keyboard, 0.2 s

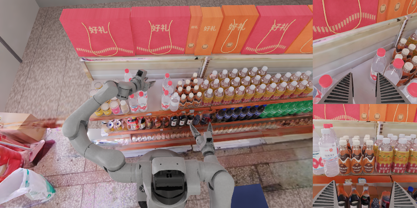R 285 1156 502, -4 34 94, 100 -1 4, 119. L -48 1004 757, 38 64 67, 87 0 -50, 52. Camera 1267, -1 87 50, 100 1 0

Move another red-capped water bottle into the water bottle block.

L> d22 f1 s20 e1 z2
